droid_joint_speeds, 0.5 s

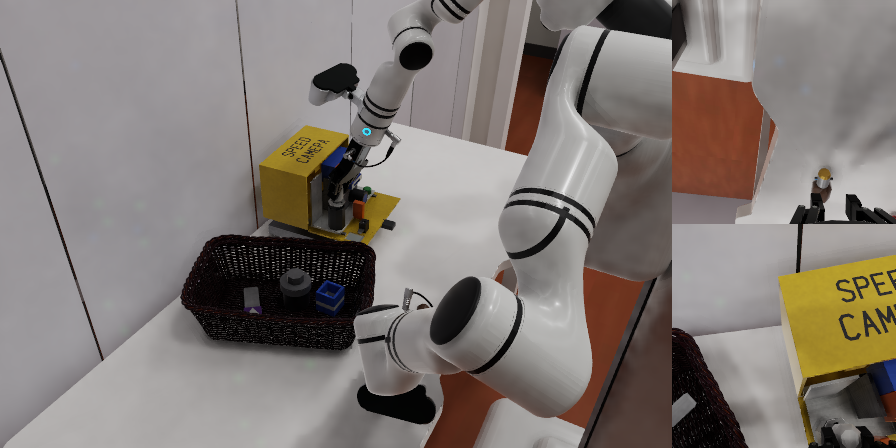R joints 139 110 -50 70 8 21 46, 419 -15 145, 39 -4 -92, -10 -99 0, 22. L joints 0 -73 -37 -89 48 -33 -66, 189 134 50, 18 -75 -64, 97 23 0, 25. Camera -50 783 731, 42 -70 -58, -86 -51 0

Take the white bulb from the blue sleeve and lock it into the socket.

[-0.02, 0.00, 0.05, -0.05, -0.20, 0.06, 0.23, 1.00, 0.00, 0.00, 0.00, 0.00, 0.00, 0.00, 0.00, 0.59]
